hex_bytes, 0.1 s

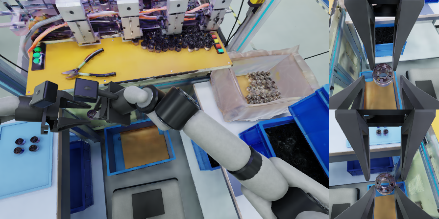R -148 399 150, -78 62 -8, -10 -1 99, 24. L -179 401 147, 84 53 12, 13 2 -99, 43. Camera 652, 8 92 39, 100 -9 0

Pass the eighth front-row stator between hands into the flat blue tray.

7FD7FC7FC800800800CAD80080080080080080087E
